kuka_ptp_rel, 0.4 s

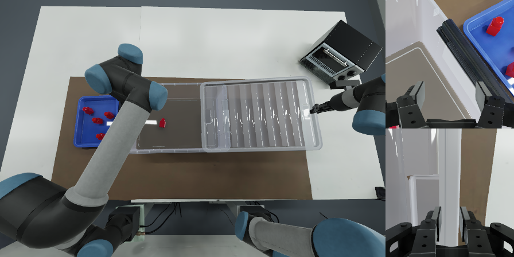R joints -209 -67 78 -103 -94 -31, 633 -623 241, 0 -7 -100, 3 -100 7, 20. L joints -204 -50 50 -58 -81 -176, 635 304 227, -42 36 -84, 53 84 9, 55. Camera 434 7 863, 17 -2 -99, 0 -100 2

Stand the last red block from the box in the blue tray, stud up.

R: GRIP(0.3)
L: PTP_REL {A1 -2.02, A2 8.43, A3 4.46, A4 -12.35, A5 -16.74, A6 -17.32}
L: GRIP(55.2)
